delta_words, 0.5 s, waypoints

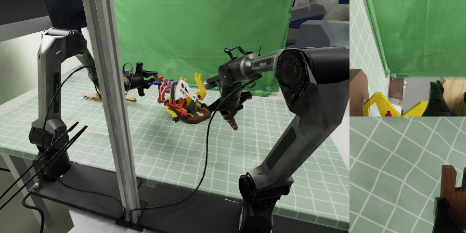R 183 402 653, 14 88 46, 94 -27 23, 27. L -91 376 924, 75 3 66, 2 -100 3, 24. Camera 531, 0 54 84, 100 0 0

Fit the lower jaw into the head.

R left 46 up 54 near 27 tipaway 5 tipleft 12 close 27 L right 0 close 24
